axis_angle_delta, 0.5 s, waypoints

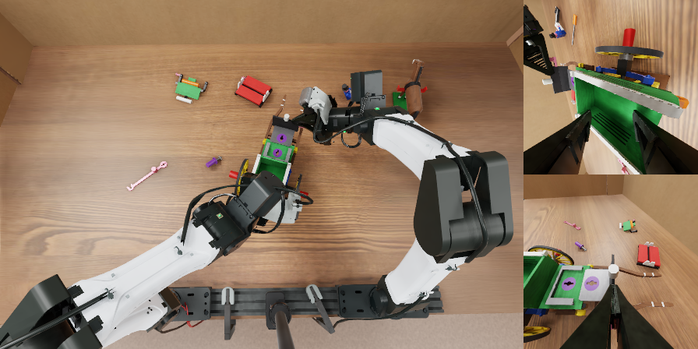R 423 -65 128, 26 82 -51, 95 -30 0, 4. L 256 21 116, 58 -26 -77, -77 15 -62, 56. Camera 59 26 791, 32 0 -95, -2 -100 0

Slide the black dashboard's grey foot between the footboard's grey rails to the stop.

right position: -0.3 0.2 0.2; rotation: 0.45 -0.18 0.88 1.1; gripper: 0.0
left position: -0.4 0.4 -1.5; rotation: 0.69 0.70 0.18 2.8; gripper: 5.6
